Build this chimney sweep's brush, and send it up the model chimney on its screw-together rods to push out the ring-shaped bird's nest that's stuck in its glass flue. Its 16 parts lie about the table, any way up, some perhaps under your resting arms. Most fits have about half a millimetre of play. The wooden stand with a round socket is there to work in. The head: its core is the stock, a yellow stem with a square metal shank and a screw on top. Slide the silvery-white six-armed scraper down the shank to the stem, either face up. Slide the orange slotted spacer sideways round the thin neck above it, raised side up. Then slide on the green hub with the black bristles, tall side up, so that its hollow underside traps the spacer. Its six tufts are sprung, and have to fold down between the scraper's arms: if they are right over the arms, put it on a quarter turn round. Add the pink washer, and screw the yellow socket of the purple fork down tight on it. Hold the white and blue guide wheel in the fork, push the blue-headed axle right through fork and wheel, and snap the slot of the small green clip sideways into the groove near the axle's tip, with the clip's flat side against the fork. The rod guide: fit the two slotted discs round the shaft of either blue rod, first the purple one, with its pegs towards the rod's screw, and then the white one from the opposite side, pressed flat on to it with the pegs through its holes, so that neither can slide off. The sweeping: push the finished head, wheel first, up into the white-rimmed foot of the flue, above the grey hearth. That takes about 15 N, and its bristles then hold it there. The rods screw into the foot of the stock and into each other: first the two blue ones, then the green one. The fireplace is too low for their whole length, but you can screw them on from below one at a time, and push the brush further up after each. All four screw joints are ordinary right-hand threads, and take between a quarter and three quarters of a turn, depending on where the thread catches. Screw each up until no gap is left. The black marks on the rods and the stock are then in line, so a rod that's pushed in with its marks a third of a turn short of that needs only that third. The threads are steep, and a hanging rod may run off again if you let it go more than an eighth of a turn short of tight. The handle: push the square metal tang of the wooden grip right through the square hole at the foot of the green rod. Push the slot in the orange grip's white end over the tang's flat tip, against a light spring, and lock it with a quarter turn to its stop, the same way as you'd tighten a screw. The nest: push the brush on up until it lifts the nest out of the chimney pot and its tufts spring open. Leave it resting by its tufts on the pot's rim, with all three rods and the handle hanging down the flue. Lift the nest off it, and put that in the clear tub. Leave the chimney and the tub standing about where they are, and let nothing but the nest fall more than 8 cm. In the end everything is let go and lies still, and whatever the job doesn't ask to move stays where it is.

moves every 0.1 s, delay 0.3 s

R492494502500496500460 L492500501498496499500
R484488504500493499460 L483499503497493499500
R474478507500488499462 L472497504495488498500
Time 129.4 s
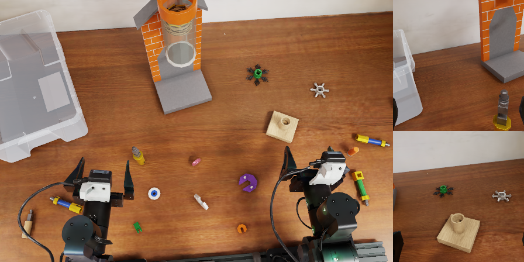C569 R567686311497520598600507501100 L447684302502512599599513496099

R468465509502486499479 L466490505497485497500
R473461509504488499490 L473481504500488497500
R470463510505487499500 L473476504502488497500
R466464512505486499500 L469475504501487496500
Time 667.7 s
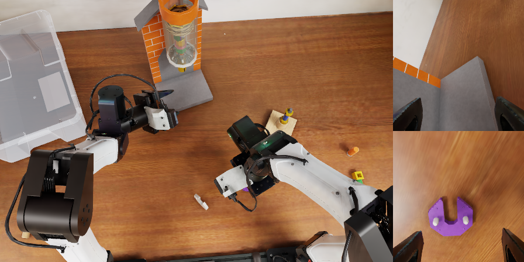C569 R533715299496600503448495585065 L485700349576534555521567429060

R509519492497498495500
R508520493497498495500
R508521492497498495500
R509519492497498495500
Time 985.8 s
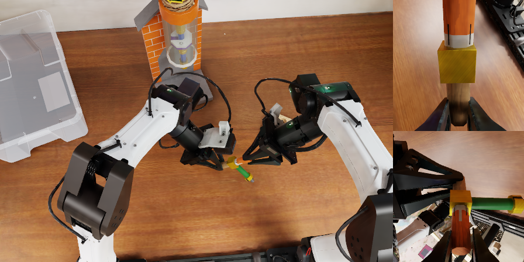C569 R529682303428565477568561460016 L516697302565564459471471409015

R499492500496507503490 L506495503501500497490
R499495500497504502490 L506495503502500496490
R499498499496502501490 L506495503502500496490
R499498499496502501490 L506495503501500497490
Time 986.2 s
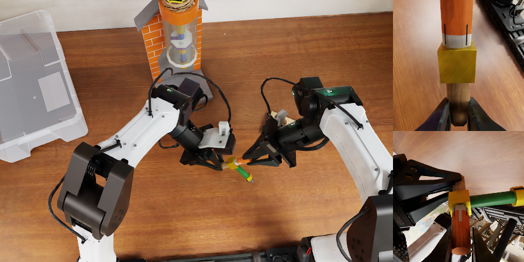C569 R529682303426563478564557448016 L516697302565564459471471409015

R499498499496502501490 L506495503501500497490
R499498500497502501490 L506495503502500497490
R499498500497502501490 L506495503502500497490
R499498499497502501490 L506495503501500497490
R499498499496502501490 L506495503501500497490
R499498499496502501490 L506495503501500497490
R499498500497502501490 L506495503502500497490
R499498500497502501490 L506495503502500497490
R499498499497502501490 L506495503501500497490
R499498499497502501490 L506495503501500497490
R499498499497502501490 L506495503501500497490
R499498499497502501490 L506495503501500497490
R499498499497502501490 L506495503501500497490
R501496499497502501490 L504497503501500497490
R503494499497501501490 L502499503501500497490
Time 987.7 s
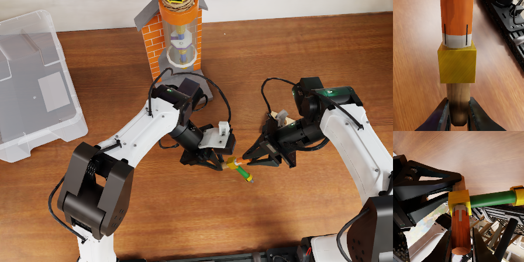C569 R529682303426563479563556447016 L516697302565564459471471409015

R503494500 L501499503501500497490
R502495501 L501500503
R502496501 L500500503
R501496501 L500501503
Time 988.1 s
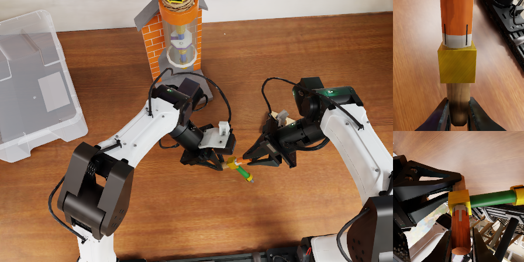C569 R529682303425563479563556446016 L516697302565564459470472409015

R501496501 L500501503
R501496501 L500501503
R501496501 L500501503
R501496501 L500501503
R501497501 L499501502
R501497501 L499501502
L499502501
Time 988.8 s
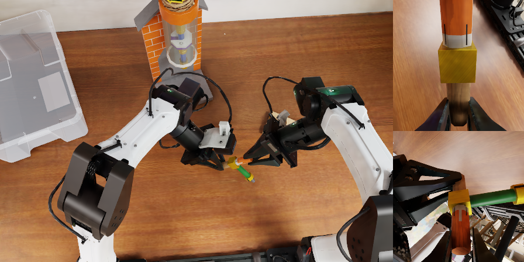C569 R529681303425563478563555445016 L516697302566563459469473409015

L499502501
L498502501
L498502501
R500499500501500501532 L498503501
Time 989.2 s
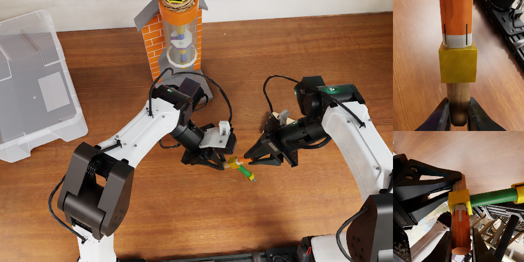C569 R530681303425563478563555445016 L517696302567562459469473409015

R499499500501500501532 L498503501
R500500502502500500519 L496504499
R501502502 L493508499500500506490
R502502502 L492510500501501507490
R502503502503500498500 L491510500501501507490
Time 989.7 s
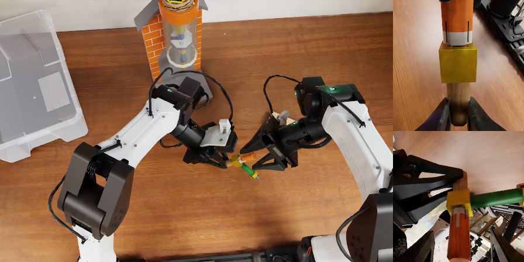C569 R529680302424561477561555443046 L519695303570558459468475409015

R502503502503500498500 L491511500501501508490
R502503502503499498500 L491511500501501508490
R503503502503499498500 L490511500501501508490
R503503502503499498500 L490511500501501508490
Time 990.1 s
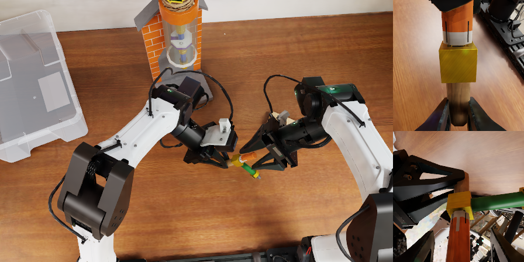C569 R529680302423560477561555443046 L519694303571557459468475409015

R503503502503499498500 L491511500501501508490
R502502502504499498500 L491511500502501508490
R502502502504499498500 L490511500502501508490
R502502502504499498500 L490511500501501508490
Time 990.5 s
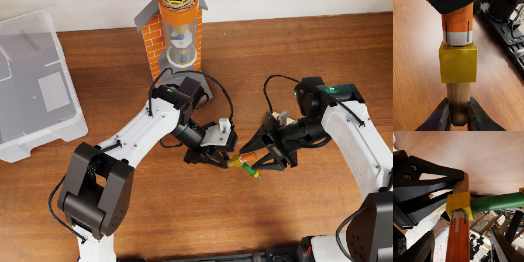C569 R529680302423560477561555442046 L519694303571557459468475409015

R502502502504499498500 L490511500501501508490
R503502502504499498500 L490511500501501508490
R503502502504499498500 L490511500502501508490
R502502501503499498500 L491511500502501508490
R502502501503499498500 L491511501502501508490
R503502501503499498500 L491511501502501508490
R510496503503499498500 L491511501502501508490
R516491504503499498500 L491511501502501508490
R523485509505499498500 L491511501502501508490
R526483514507498498500 L492510502502501507490
R528484514508497498500 L494509502502500505490
R526488513512499496500 L496507502502500503490
R518494510511499496500 L497506501
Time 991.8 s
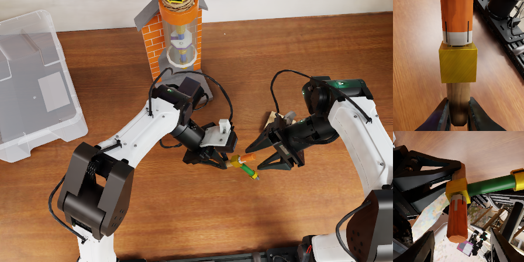C569 R533676302423559476559552439046 L518695303569559459468474409015

R512497506509498496500 L497505500
R507498503507497497500 L497505500
R507498502506498497500 L497505500
R507498502506498497500 L497505500
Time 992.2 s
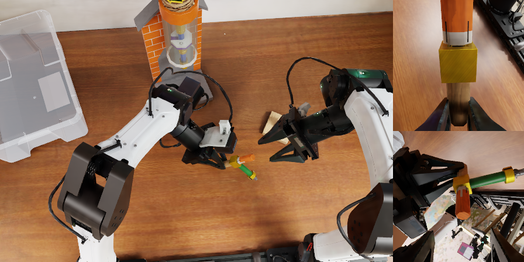C569 R538673305423560479558555440046 L517695303568561459468474409015

R507498503505498497500 L497505500
R506498502505498497500 L497505500
R506498502505499497500 L497504500
R506498503505499497500 L498504500
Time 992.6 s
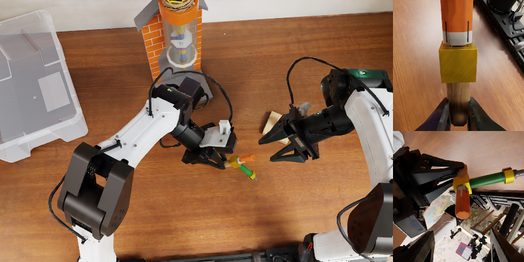C569 R538673305423560479559555441046 L517696303568561459469474409015

R506498502505498497500 L498503499
R506498502505498497500 L498503499
R506498502505498497500 L499503499
R506498502505499497500 L499503499
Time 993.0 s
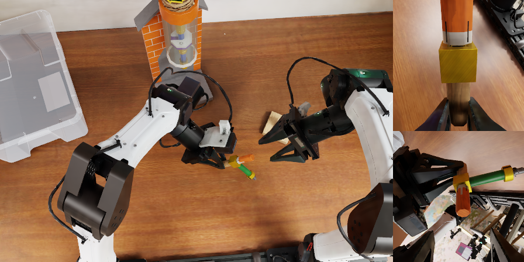C569 R538673305423560479559555441046 L517696303567562460469474409015

R507498502505499497500 L499503499
R506498502505499497500 L499503499
R505498502505499497500 L499503498
R504497502504499497500 L499503498
R504497502504499498500 L498503498
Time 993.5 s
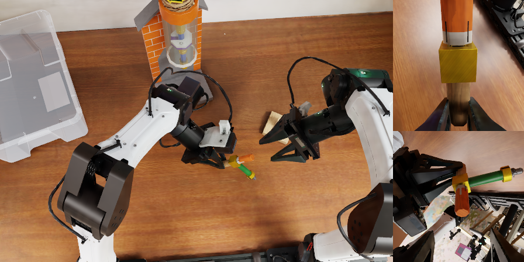C569 R539673305423560480559555441046 L517696303567562460469474408015

R504497502504499498500 L498502498
R504498501504499498500 L498502498
R504498501504499498500 L499502498
R504498501504499498500 L499502498
